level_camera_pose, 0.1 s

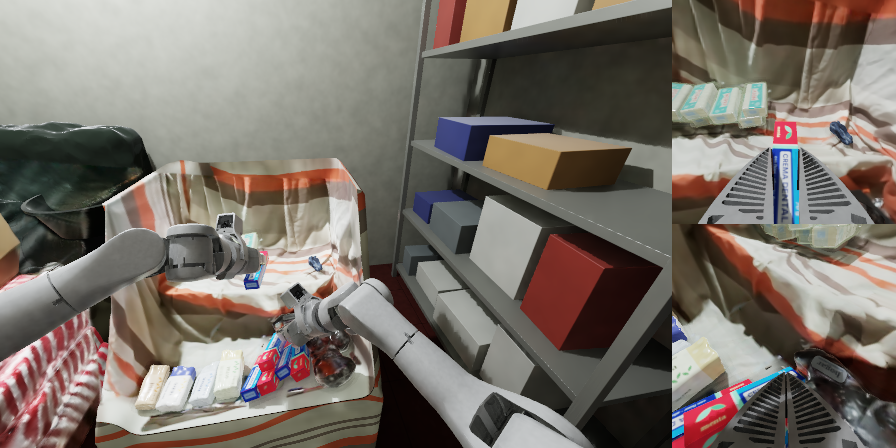R -157 625 543, -56 71 43, 61 0 79, 0. L -224 439 622, 0 62 79, 99 -9 6, 33. Base. Camera 566, 0 46 89, 100 0 0
R461656386444571543561500579000 L444610405500562579599491506033 B500500500

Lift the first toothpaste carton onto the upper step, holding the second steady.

L444609406500562579599491506028
